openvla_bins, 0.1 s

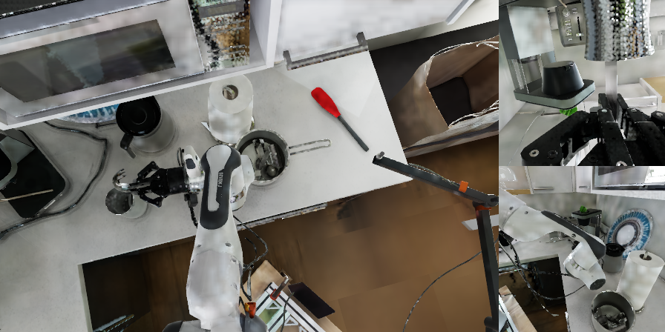R -333 63 1097, -98 17 -3, 17 93 -32, 12. Camera 1294, 0 -20 -98

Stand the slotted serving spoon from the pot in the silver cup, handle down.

129 128 130 128 127 128 0
